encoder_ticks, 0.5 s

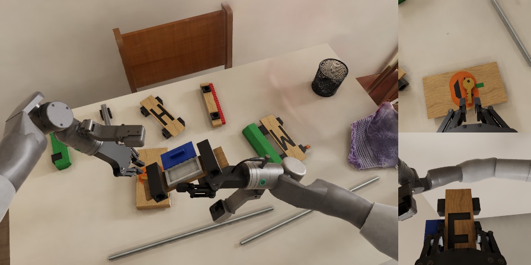R joints 13 45 -41 -97 -109 14 -56, 361 -26 259, 16 92 37, -97 7 25, 46. L joints -87 22 112 -51 -48 -6 -72, 491 51 93, -23 -54 -81, -92 39 0, 14. Camera 121 20 811, 50 -18 -85, -33 -94 0
2197,2557,1585,946,809,2208,1411,46,1059,2293,3317,1472,1502,1976,1228,14

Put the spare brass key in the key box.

2197,2557,1585,946,809,2208,1411,0,1047,2280,3371,1481,1471,1944,1244,14
